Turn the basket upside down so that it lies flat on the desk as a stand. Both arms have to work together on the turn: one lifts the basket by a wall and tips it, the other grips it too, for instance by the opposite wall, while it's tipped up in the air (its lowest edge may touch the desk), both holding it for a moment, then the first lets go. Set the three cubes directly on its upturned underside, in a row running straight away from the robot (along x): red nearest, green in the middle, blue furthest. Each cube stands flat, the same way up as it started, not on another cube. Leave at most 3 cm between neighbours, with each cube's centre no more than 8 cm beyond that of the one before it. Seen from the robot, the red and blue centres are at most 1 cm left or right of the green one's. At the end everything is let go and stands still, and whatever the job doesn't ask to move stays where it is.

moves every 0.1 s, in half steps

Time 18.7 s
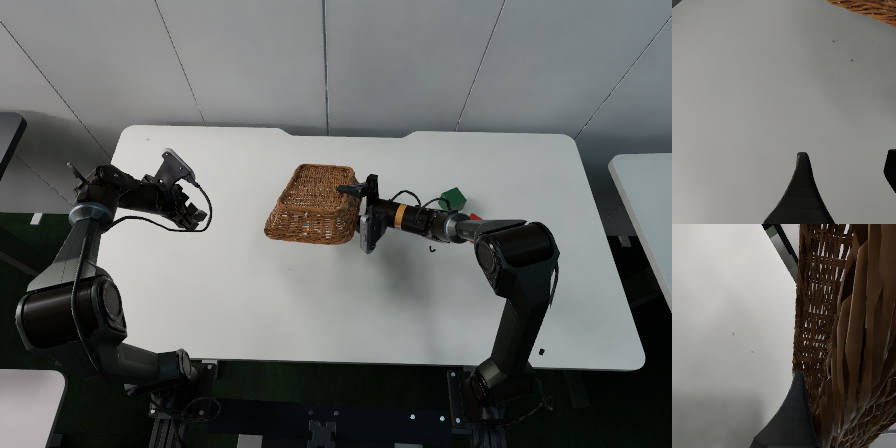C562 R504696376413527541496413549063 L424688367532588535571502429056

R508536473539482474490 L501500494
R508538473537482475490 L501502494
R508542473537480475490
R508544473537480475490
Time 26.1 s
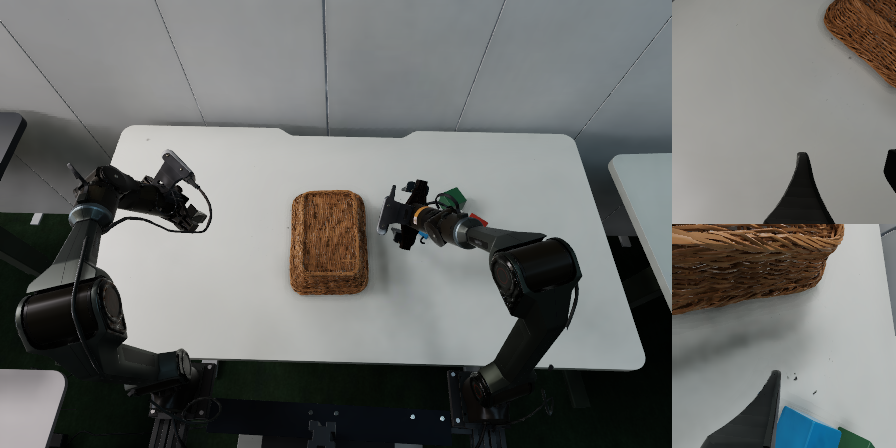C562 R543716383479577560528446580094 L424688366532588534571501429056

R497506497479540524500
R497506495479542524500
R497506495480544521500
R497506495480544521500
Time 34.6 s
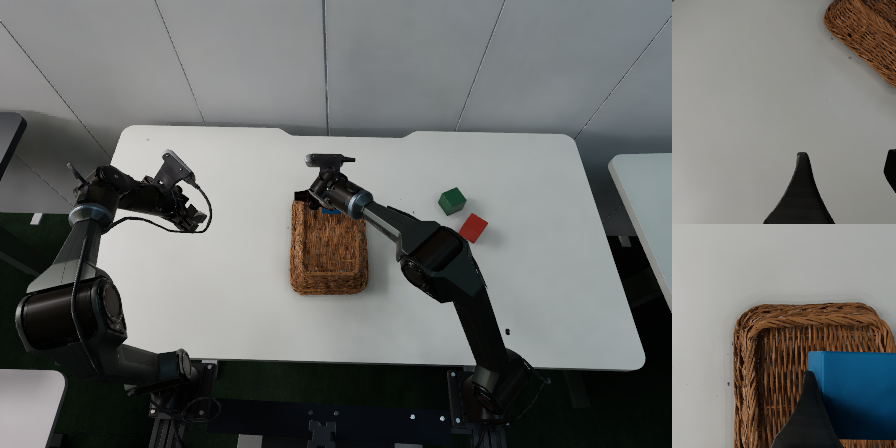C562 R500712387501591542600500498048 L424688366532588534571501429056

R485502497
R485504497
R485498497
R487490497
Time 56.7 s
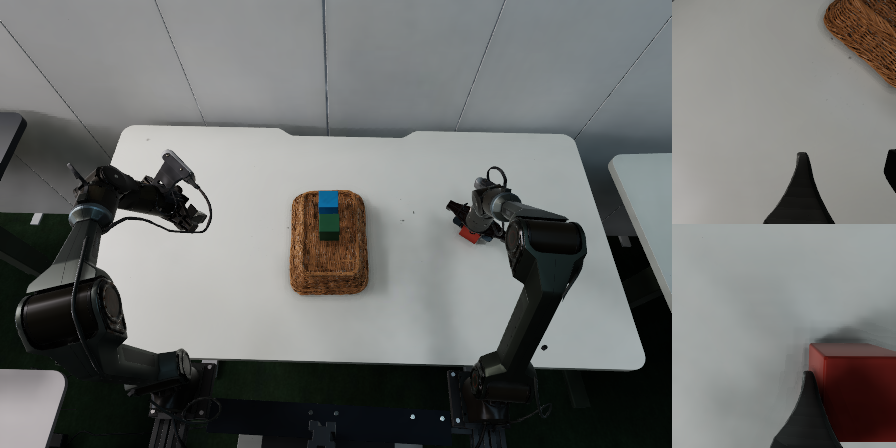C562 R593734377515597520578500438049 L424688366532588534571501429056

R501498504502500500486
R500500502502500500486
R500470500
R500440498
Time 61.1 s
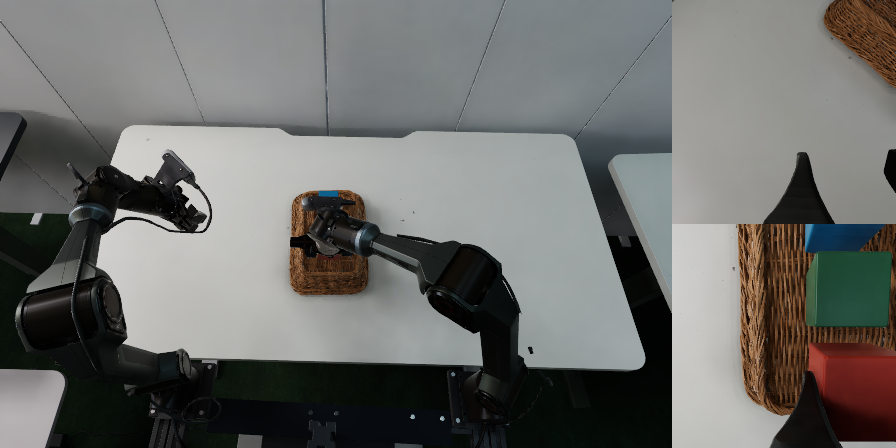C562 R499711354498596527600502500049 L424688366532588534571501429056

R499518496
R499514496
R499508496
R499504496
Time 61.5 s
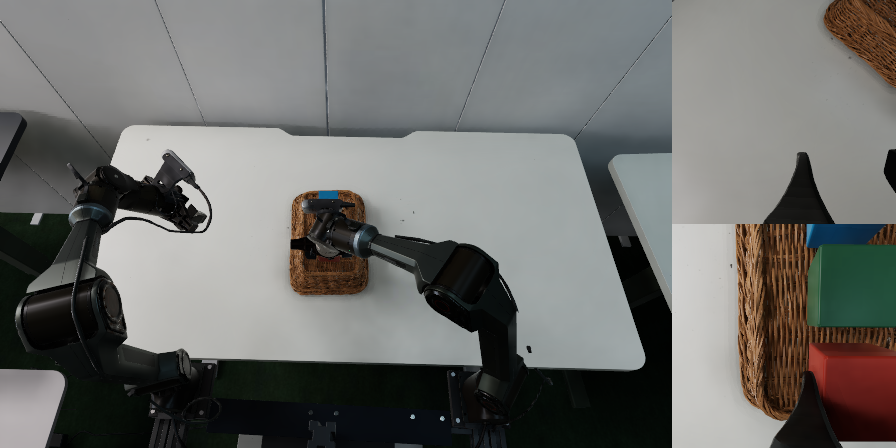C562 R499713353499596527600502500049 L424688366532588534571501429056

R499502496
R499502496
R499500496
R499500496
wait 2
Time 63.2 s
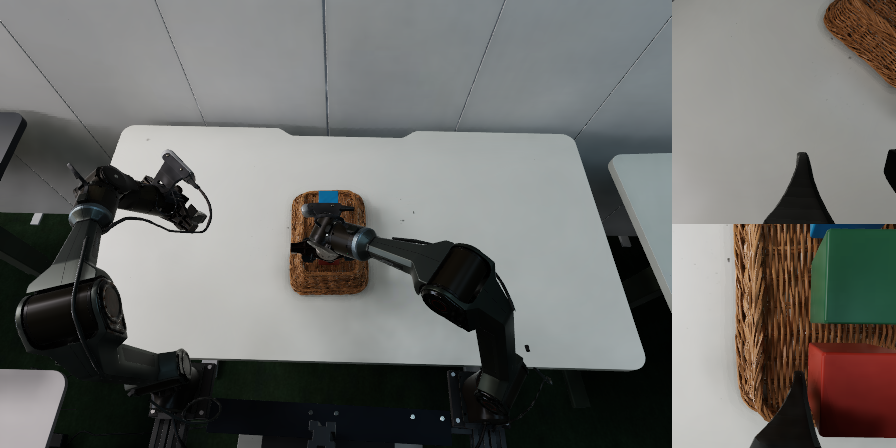C562 R499716353499596527600501501063 L424688366532588534571501429056

hold
hold
hold
R502472500498502500510
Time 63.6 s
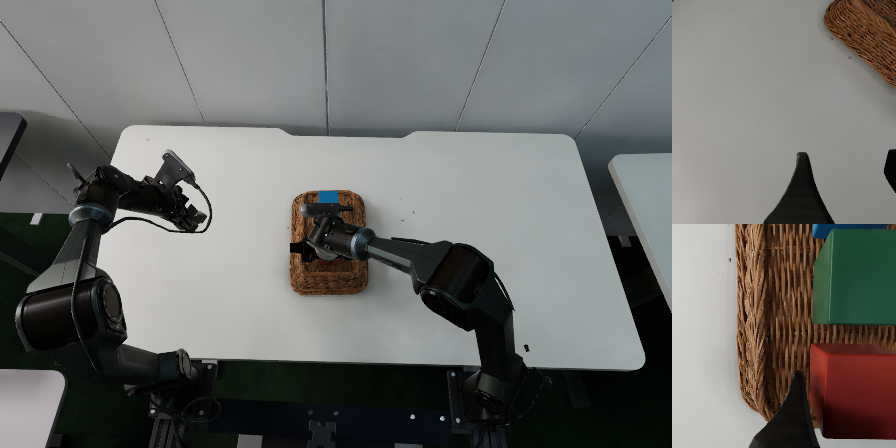C562 R498716353499596527600501501065 L424688366532588534571501429056

R502444500498500500510
R509414487500500502514
R512392474501500504510
R519400458501498506505
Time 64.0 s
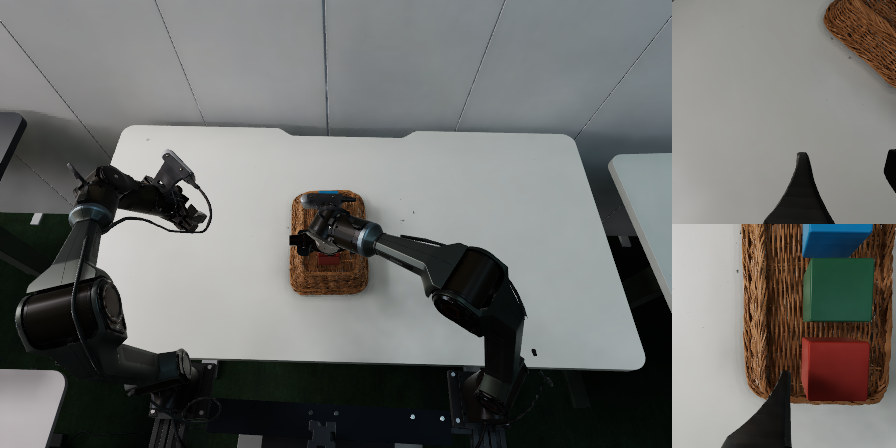C562 R499703352498596528600502500081 L424688366532588534571501429056

R522418447502498508500
R525438442502498508500
R527452440
R521470458
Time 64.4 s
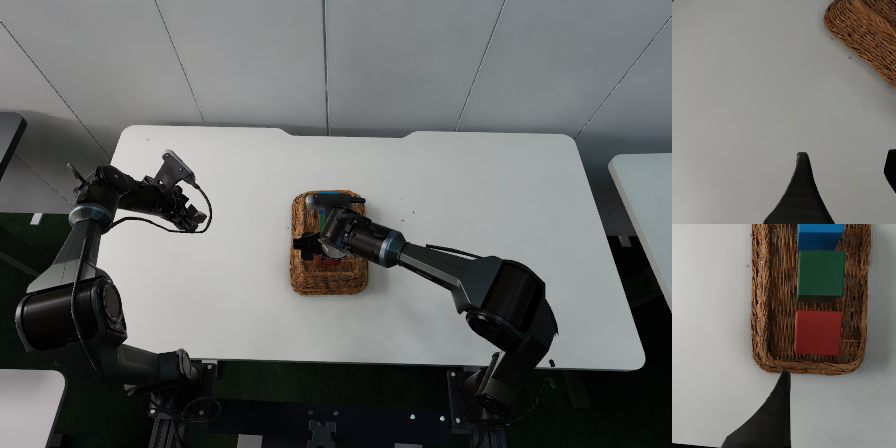C562 R501693345494595530600506502081 L424688366532588534571501429056

R515486476
R509498487
R508500490
R506500492
R506500492
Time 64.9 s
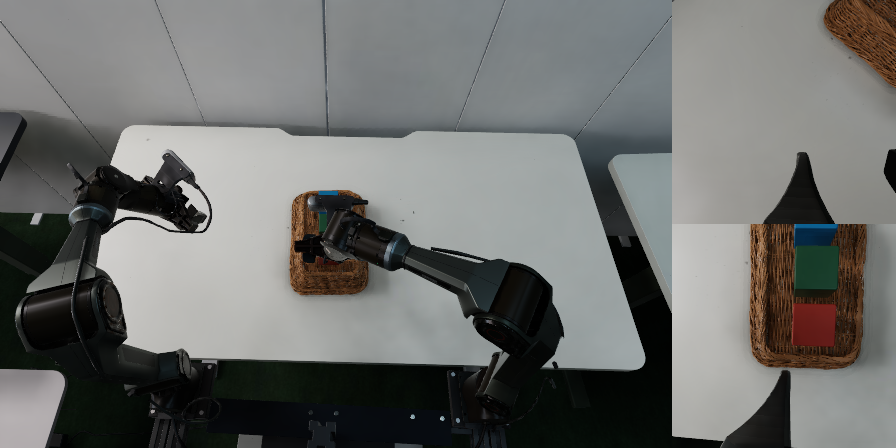C562 R502691343494595530600506502081 L424688366532588534571501429056

R506500492
R505500495
hold
hold
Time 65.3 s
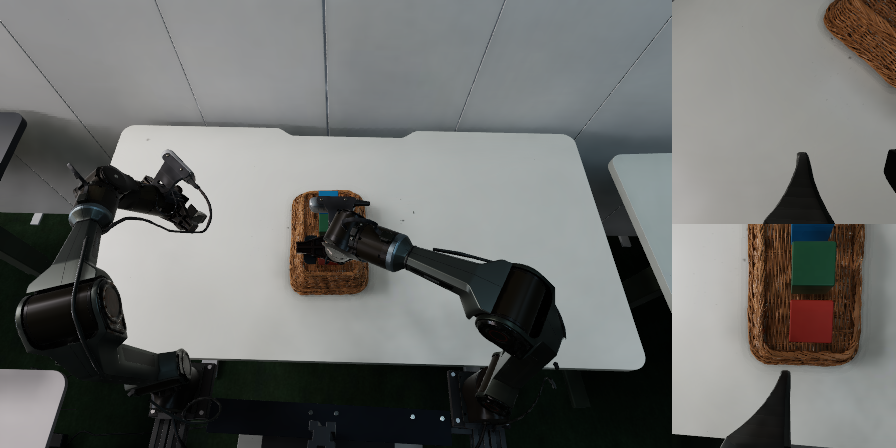C562 R503691342494595529600506502081 L424688366532588534571501429056

hold
hold
hold
hold
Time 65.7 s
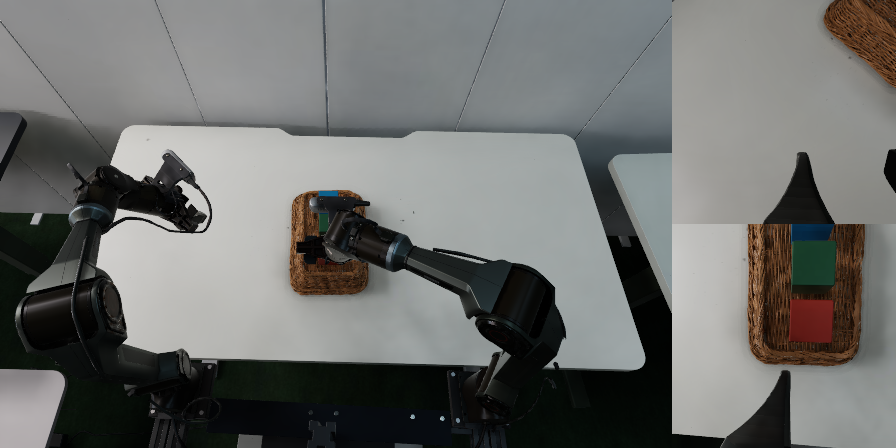C562 R503691342494595529600506502081 L424688366532588534571501429056

hold
hold
hold
hold
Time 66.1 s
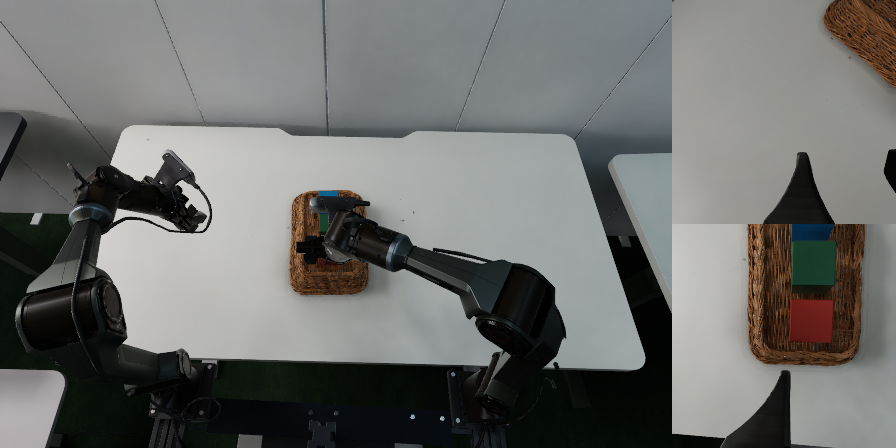C562 R503691342494595529600506502081 L424688366532588534571501429056

hold
hold
hold
hold
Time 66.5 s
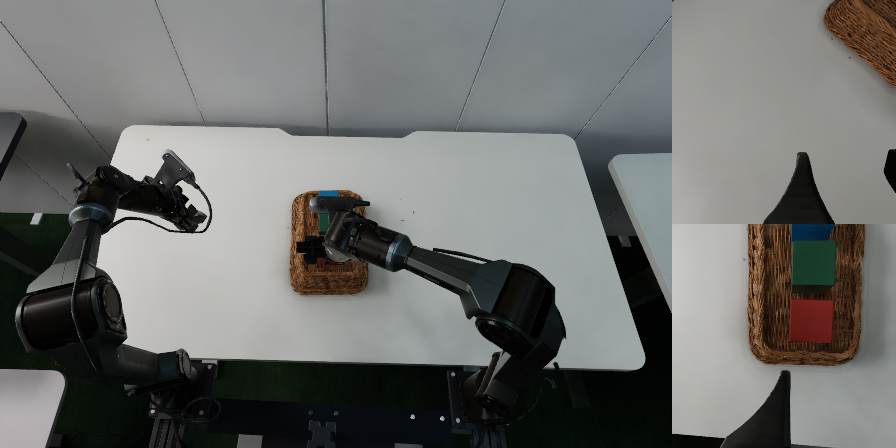C562 R503691342494595529600506502081 L424688366532588534571501429056

done
